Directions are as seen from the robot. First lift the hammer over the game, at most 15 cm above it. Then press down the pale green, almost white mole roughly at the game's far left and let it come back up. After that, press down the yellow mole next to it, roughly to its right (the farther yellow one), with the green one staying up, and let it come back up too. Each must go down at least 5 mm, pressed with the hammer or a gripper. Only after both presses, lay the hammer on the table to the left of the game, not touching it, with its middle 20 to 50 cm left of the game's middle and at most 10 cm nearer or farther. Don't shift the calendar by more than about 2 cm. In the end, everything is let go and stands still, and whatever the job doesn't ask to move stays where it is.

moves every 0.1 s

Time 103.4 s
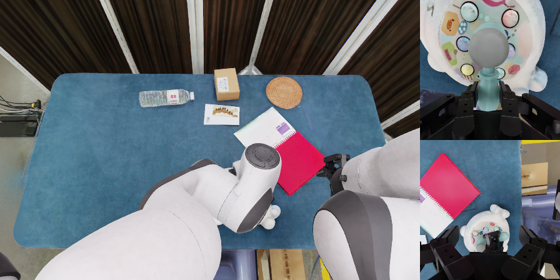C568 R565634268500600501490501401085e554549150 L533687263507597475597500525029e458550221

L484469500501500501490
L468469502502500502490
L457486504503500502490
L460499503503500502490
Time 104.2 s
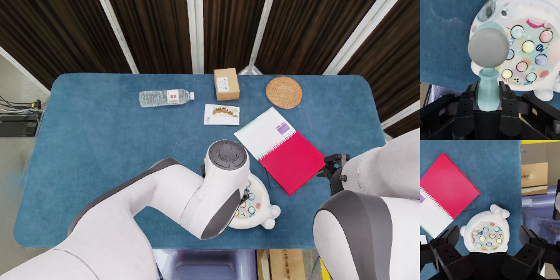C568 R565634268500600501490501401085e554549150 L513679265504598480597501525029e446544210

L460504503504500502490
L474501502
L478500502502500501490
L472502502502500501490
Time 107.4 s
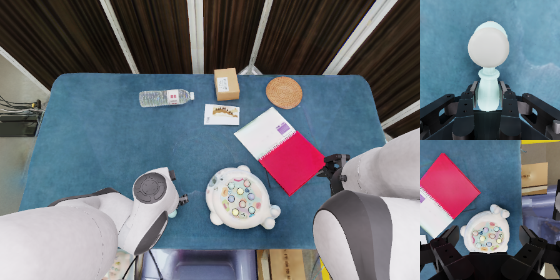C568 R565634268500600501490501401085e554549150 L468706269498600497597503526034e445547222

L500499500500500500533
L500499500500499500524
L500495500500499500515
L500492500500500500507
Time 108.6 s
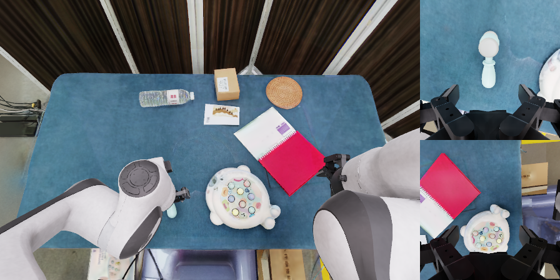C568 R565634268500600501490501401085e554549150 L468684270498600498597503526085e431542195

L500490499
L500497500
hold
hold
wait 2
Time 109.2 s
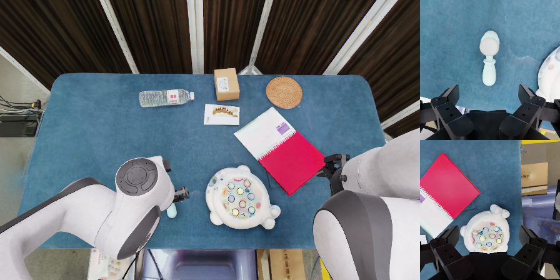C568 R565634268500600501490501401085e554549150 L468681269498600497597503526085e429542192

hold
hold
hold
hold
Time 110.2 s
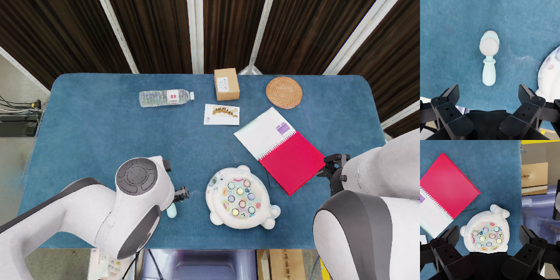C568 R565634268500600501490501401085e554549150 L468681269498600497597503526085e429542192

done
